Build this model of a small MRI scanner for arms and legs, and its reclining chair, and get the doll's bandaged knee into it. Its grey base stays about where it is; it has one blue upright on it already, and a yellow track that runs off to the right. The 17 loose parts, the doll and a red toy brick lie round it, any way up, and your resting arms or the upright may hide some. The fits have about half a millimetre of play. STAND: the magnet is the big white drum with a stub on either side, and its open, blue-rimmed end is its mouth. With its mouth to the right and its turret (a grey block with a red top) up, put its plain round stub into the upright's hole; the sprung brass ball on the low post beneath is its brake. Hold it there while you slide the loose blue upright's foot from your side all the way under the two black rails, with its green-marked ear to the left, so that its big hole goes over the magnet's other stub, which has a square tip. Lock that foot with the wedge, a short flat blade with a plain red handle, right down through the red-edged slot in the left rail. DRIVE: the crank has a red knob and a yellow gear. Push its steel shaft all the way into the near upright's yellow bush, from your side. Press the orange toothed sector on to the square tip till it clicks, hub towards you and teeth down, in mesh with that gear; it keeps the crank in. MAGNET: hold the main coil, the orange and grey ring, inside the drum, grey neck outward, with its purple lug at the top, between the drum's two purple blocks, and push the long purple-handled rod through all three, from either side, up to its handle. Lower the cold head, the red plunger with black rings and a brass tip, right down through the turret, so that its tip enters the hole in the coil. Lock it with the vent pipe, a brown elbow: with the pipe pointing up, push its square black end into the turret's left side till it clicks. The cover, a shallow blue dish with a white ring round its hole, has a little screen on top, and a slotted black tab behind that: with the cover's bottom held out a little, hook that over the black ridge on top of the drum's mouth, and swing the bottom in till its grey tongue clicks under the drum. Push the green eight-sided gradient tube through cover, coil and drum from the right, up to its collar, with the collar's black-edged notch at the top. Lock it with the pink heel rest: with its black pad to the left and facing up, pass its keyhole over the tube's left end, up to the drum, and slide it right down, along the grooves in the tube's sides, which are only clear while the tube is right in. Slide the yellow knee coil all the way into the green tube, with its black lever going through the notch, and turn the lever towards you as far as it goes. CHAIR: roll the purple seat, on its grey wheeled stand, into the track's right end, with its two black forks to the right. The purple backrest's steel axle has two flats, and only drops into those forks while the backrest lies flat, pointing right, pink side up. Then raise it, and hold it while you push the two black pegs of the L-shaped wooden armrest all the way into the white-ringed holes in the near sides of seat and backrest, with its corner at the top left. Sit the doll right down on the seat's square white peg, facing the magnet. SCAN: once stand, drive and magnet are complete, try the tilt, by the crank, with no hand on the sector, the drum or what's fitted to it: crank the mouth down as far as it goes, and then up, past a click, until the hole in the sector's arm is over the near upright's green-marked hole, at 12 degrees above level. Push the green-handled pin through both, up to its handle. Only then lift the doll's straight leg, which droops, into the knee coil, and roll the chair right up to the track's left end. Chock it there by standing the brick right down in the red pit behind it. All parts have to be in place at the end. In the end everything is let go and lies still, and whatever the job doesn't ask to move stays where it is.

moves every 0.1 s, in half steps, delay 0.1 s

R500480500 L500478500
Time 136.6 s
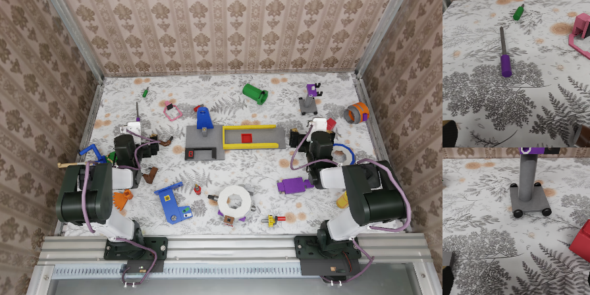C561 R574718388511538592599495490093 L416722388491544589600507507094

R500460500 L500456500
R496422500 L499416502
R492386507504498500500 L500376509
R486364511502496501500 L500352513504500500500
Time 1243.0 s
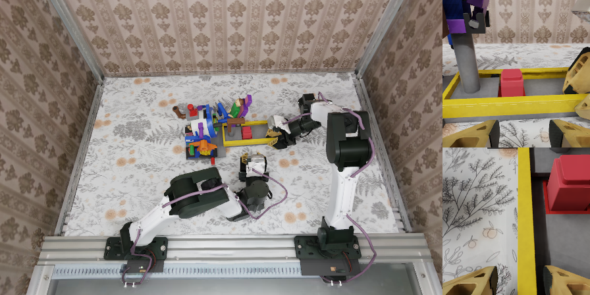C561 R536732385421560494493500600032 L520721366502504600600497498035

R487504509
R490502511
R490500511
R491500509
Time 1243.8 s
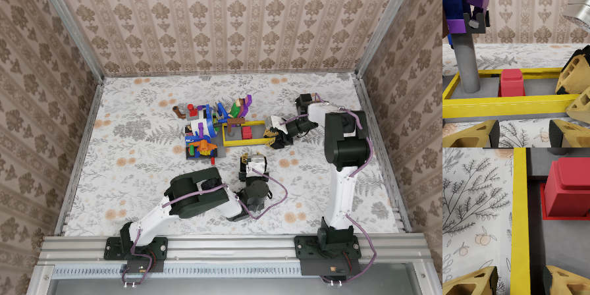C561 R534733386420561496493498600032 L520721366502504600600497498035

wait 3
R498496499
R498494499
R498494499
R498496499
R498494499500500500468
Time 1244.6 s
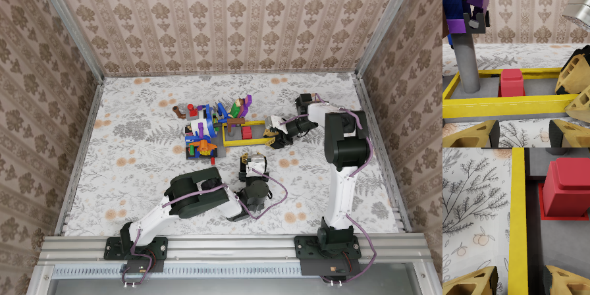C561 R534733386420560496493498600032 L520721366502504600600497498035

R498496499500500500468
R499494502502500501489
R498494504502500501489
R498496504502500501489
R499496502
R499496502
R499496502
R499496502
R499496502
R499496502
R499496502
R499496502
R499496502
R499496502
R499496502
R499496502
R499496502
R499496497
R499496493
R499496488
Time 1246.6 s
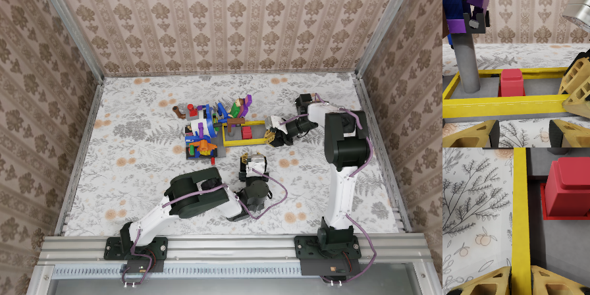C561 R534733386421561495494499600012 L520721366502504600600497498035

R499496484
R500496480
R500496478
R501496474
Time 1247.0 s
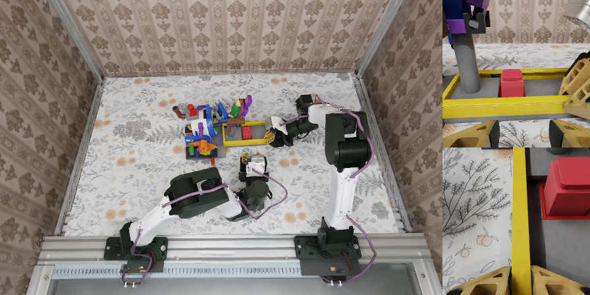C561 R534733385420560497495499600012 L520721366502504600600497498035

R500496471
R501496474
R500496476500494500490
R500496478500492500490
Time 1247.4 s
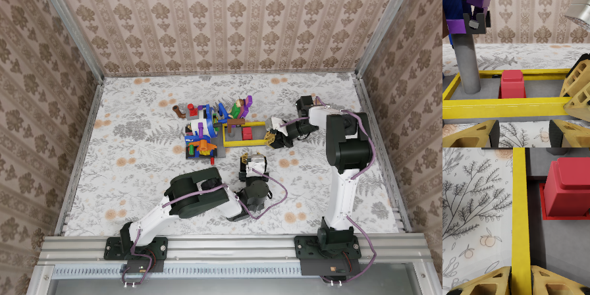C561 R534733384420560498497499600012 L520721366502504600600497498035

R500496478500494500490
R500496478500492500490
R500496478500492500490
R501496479500492500490
R501496479500492500490
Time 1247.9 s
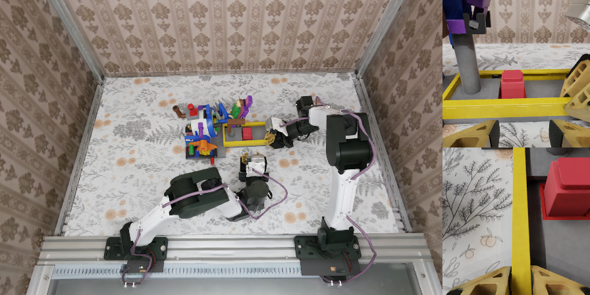C561 R534733384420560499497498600012 L520721366502504600600497498035

R500496480500492500490
R500496480500492500490
R500496480500492500490
R501498479500492500490
R500496480500492500490
R500498476500492500490
R500498471500492500490
R502498468500492500490
R500498467500492500490
R500498467500492500490
R501498465500492500490
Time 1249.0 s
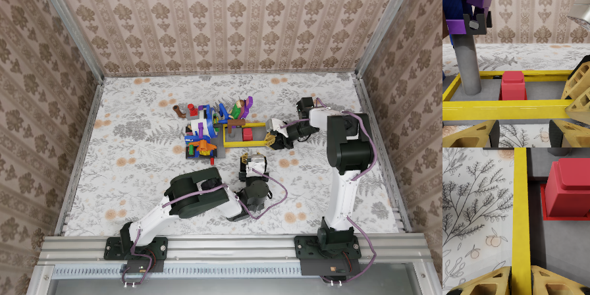C561 R534733383420560499498499600012 L520721366502504600600497498035

R500498467500490500490
R500498471500490500490
R499498473500490500490
R499498473501490498490
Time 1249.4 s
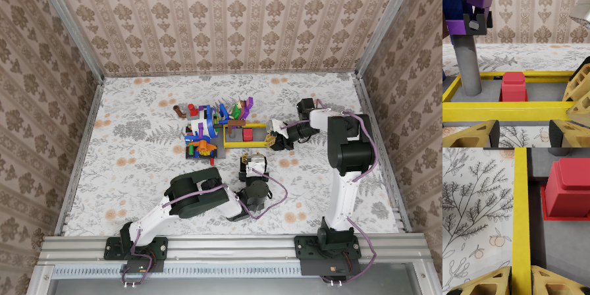C561 R534733382420560500499499600012 L520721366502504600600497498035

R499498473501490498490
R499498473500488500490
R499498473500488500490
R499498473500488500490
R499498473501488498490
R499496473501488498490
R499496473500488500490
R499496473500488500490
R499498473500488500490
R502500486500494500490
R506502496502498501490
R506502496502498501525
R504502495502498501525
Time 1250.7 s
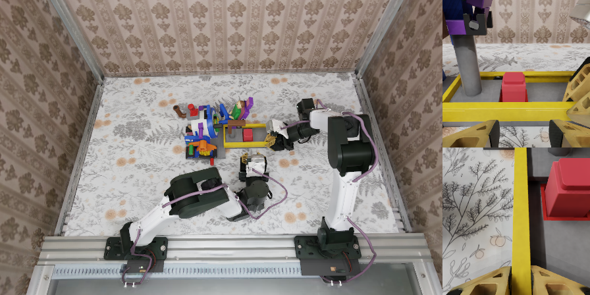C561 R534733382420560500498498600016 L520721366502504600600497498035

R506502496500500500519
R505498503
R505496504
R505496504
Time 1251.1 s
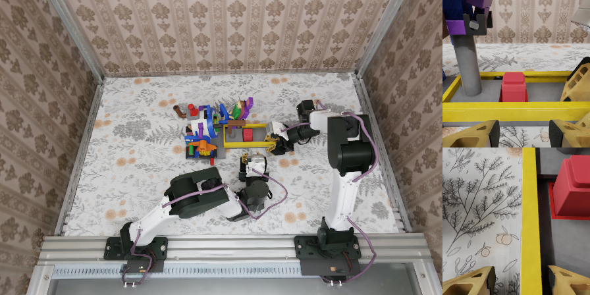C561 R534734381420560499497498600035 L520721366502504600600497498035

R517486506
R526478506
R536470504
R545462508
R548454512
R549450510
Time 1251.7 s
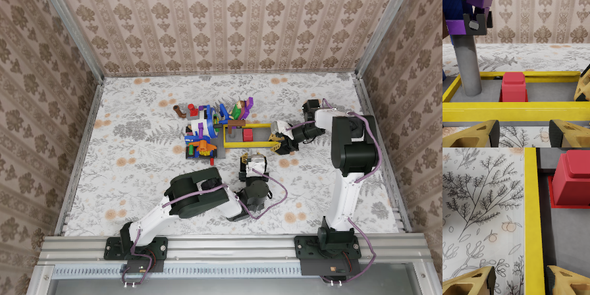C561 R539732380420560499498499600035 L520721366502504600600497498035

R535462506
R519476502
R507486499
R503488504
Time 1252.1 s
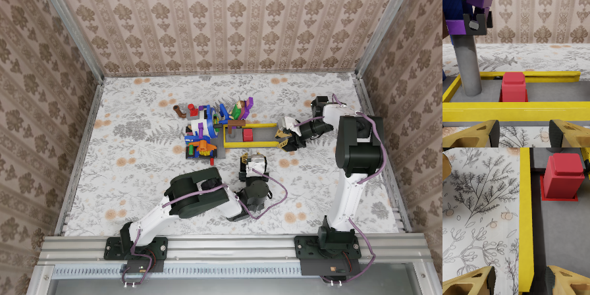C561 R544727381420560500498498600035 L520721366502504600600497498035

R504490506
R505488509
R503490508
R504496506
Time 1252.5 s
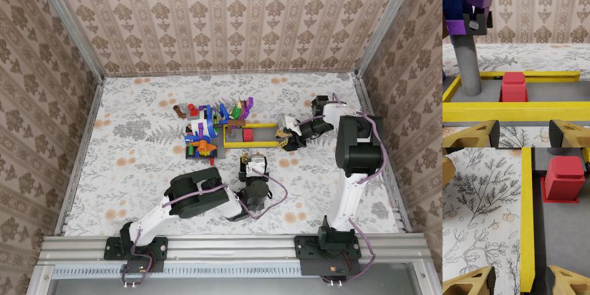C561 R544726381420560499497498600035 L520721366502504600600497498035

R504500502
hold
hold
hold
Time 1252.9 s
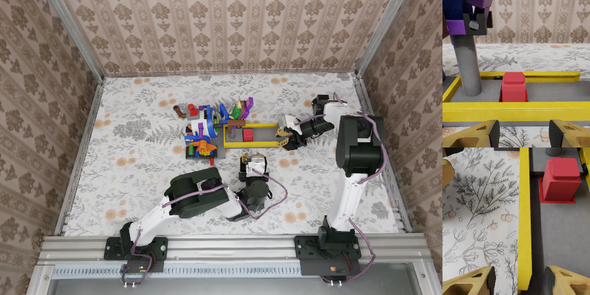C561 R544726381420560499498498600035 L520721366502504600600497498035

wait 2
R490480493504506502500 L489476495499502502500
R479460483505512503500 L480454491499504502500
R468434474511522505500 L462416482497508505500
R460418472514530509500 L456374477499510502500
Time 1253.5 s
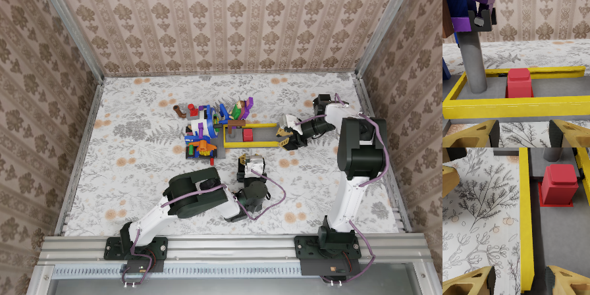C561 R544722380420560503501497600035 L518721365502506600600502498035

R451416472517536510500 L449352472502514501500
R450420479516538512500 L445360467500516504500
R450426483516542512500 L434386458498520514500
R454428489516546512500 L427402452497522521500
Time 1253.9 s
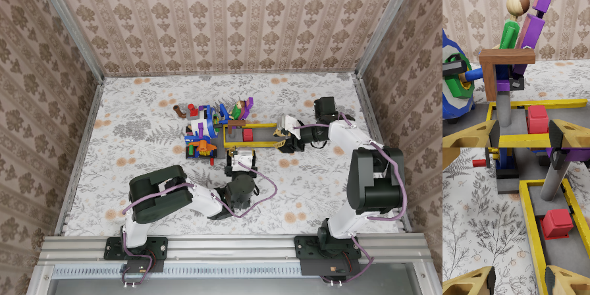C561 R537707371419555519516489598035 L508699362506505600600499494035

R455428492517552510500 L420418449497524525500
R459426494520556509500 L417432447496526527500
R462428500520558509500 L421454452496524527500
R471434506519558511500 L427470454496524527500
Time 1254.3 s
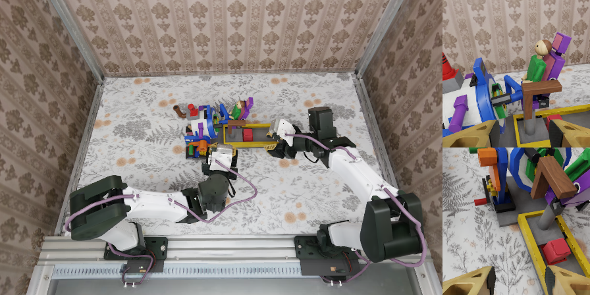C561 R527693362421548539534482592035 L492681353516505599599505484035

R483450516515554510500 L446488461496520527500
R488456516515554510500 L444504460496520527500
R489456515517554510500 L438512457496522527500
R491458514517550510500 L443518462498520523500
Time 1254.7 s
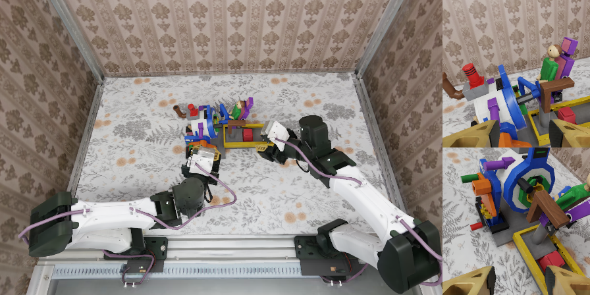C561 R522687358427545552548479585035 L483677348523508597597512477035

R495456515521550512500 L444528464499518521500
R500458520520550514500 L452542466499518521500
R499460517520548514500 L454550467499518521500
R506464525518540513500 L471534477499514515500
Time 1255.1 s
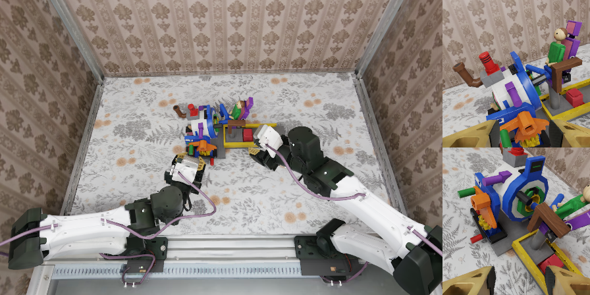C561 R518683354434542562558477578035 L473680343529510595594518470035

R508464526518538513500 L480530482499512511500
R505462522520536514500 L485532484499510511500
R499458515519534516500 L484536483499510511500
R499458515521532517500 L485526486499510506500
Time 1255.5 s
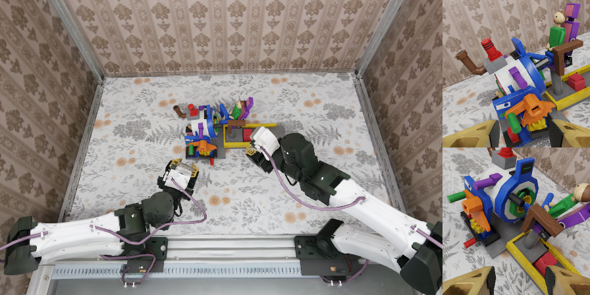C561 R516682354440541569565474571035 L468685341532512594591523466035

R504458520518532518500 L488520488501508503500
R507458523518528518500 L492516489500508504500
R504458520518528518500 L495514491500506504500
R499456515520528518500 L501506494
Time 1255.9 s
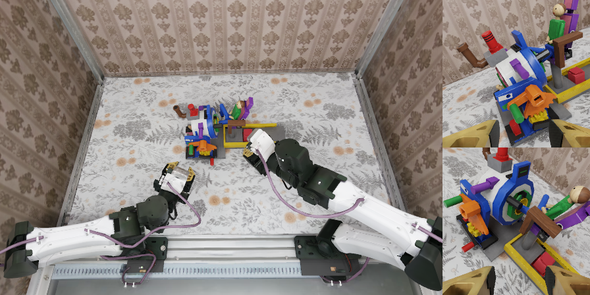C561 R516681353445539574570473566035 L466687339533512593590524465035

R495456511520528518500 L503506495
R498456514519528520500 L502504496
R504460520516526518500 L502504496
R505464522514522518500 L500504496
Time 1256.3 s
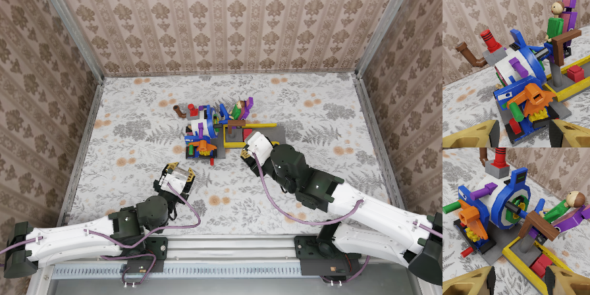C561 R514679351448536577573471562035 L466688339534513593590525464035

R505468522512520517500
R501468521512516517500
R500468520512516517500
R500468520512514517500
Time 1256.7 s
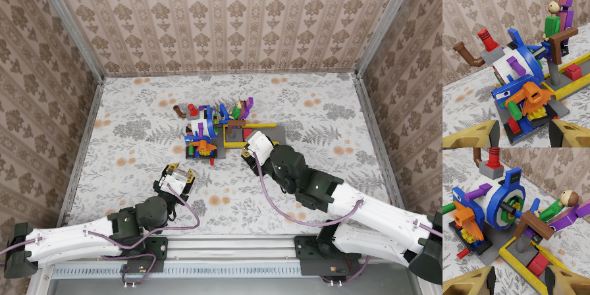C561 R515679352450535579575471560035 L466688338535512593589525462035

R499470517513514515500
R500474513512510512500
R499480511508508511500
R501488507506504507500
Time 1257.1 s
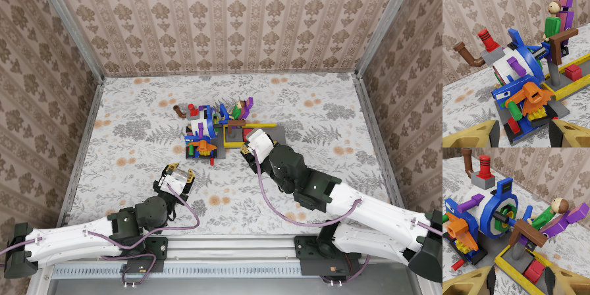C561 R515676353452530583579472555035 L466688338535513593589525462035

R501498503
hold
R501506498
R501504498
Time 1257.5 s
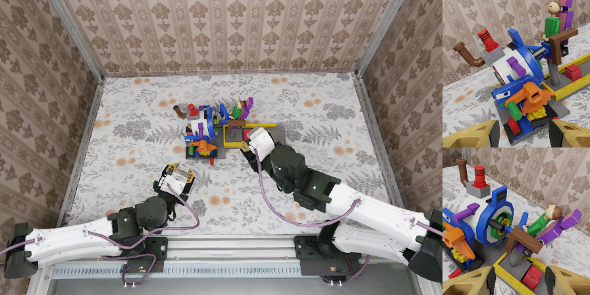C561 R515675354453527584580473553035 L466688338536513593589525462035

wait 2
R487524498497506501500 L494478508499498488500
R475544497497514505500 L486456515499496479500
R461566495496520509500 L482432520499496471500
R459572498497528512500 L477410525497496463500
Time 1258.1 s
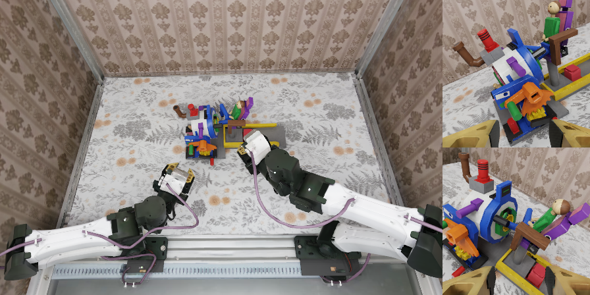C561 R512680353454528584581474552035 L465687339536513593590523462035

R467552504499530517500 L483402521499500460500
R470542508501534521500 L485410517498500462500
R470542508502536523500 L490422515497502465500
R475538506501532521500 L492432512496504471500
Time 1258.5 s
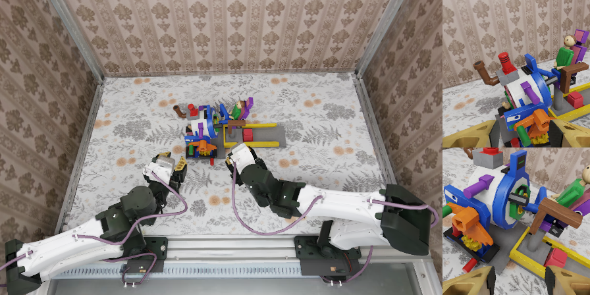C561 R503694352465530589588478542035 L461675343535506594593506465035

R473544505500532520500 L494448508498502477500
R469540505500534522500 L499466502498504486500
R473524505502528519500 L502478501498502490500
R469518505501526521500 L499476502500500491500
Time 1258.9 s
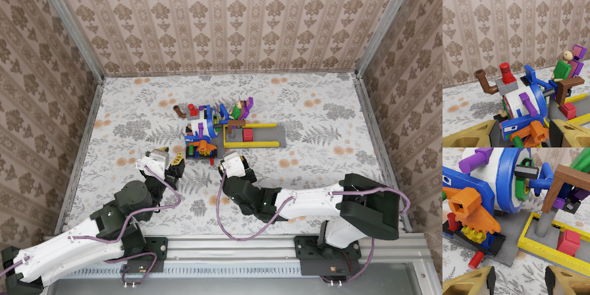C561 R500705351474531592592481533035 L461672344536506593593501464035

R467516504502528523500 L496472503501500489500
R461530503501528521500 L496472503502500490500
R461542499501528516500 L496474503502498492500
R471538501500526513500 L497482501
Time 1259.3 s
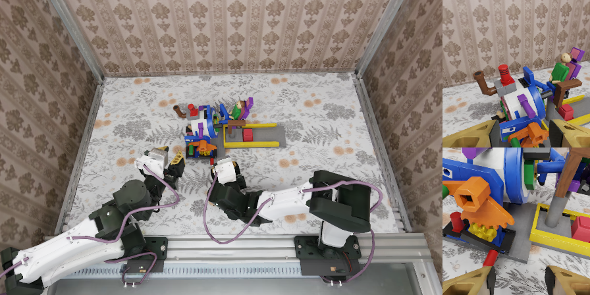C561 R493712351483530594597490521035 L461669344537505593593498463035

R475532501501526512500 L499490502
R482532500499522506500
R485534499499520502500 L499504502
R490536498499518497500
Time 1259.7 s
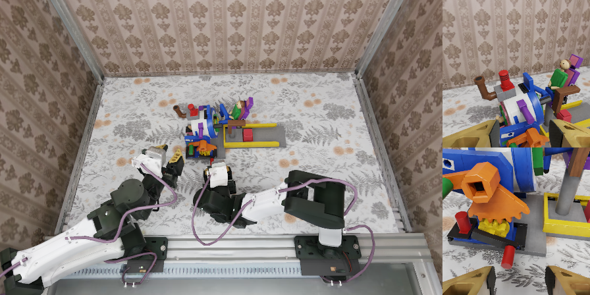C561 R489716351488529595599498513035 L461668344537504593593496464035

R492532498500516496500
R499524497502512492500
R501520498502512492500
R499518497500510491500
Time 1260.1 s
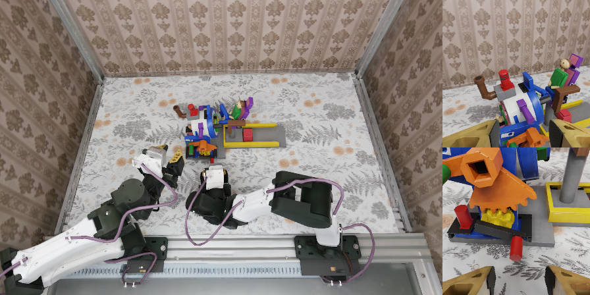C561 R487720351493530595600501507035 L461668344537504593593496464035

R496520498500510491500
R497522496501510489500
R499524497502510487500
R501522498502510487500
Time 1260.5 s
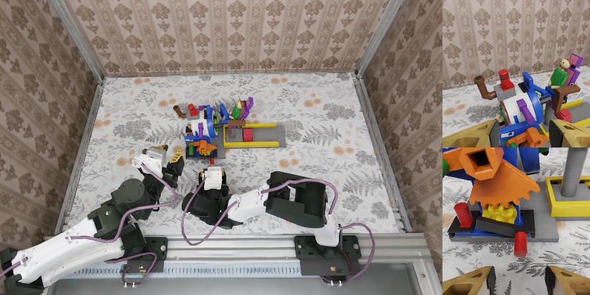C561 R485722351495530595600504504035 L461668344537504593593496464035

R504516497502508487500
R507510499502506487500
R508506497502504486500
R507506499502504486500
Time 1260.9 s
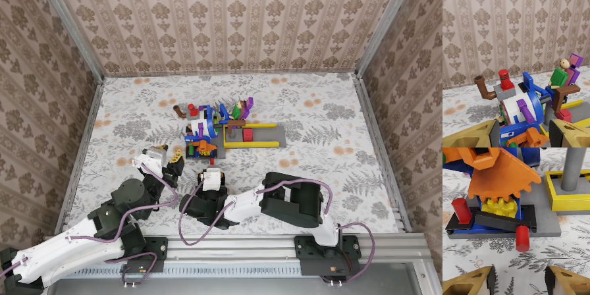C561 R484724350497531595600505502035 L461668344537504593593496464035

R507506499502504486500
R505506498502502486500
R505506498502502486500
R506504496501502489500
